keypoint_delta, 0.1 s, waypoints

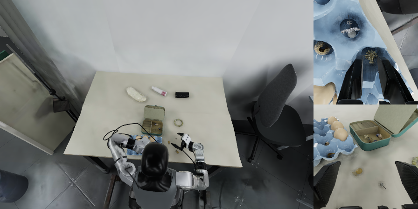R 145 1046 425, -81 31 50, 53 0 85, 82. L -71 1093 347, -6 100 -2, -61 -5 -79, 20. Camera 1119, 1 83 56, 100 -1 0

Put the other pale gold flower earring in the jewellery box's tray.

R500500500 L498503499508500510493499491
